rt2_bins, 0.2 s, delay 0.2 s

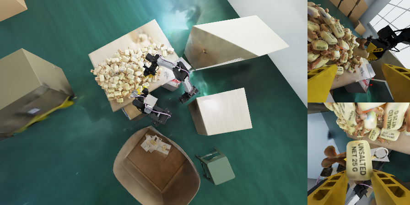R 387 44 241, -14 78 -61, -26 -62 -74, 43. L 333 158 257, 74 -64 -19, -33 -60 73, 94. Camera 56 230 1439, 8 -7 -99, -64 -77 0

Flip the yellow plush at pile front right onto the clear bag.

0 129 128 130 129 132 126 167 134 118 128 126 128 127 0
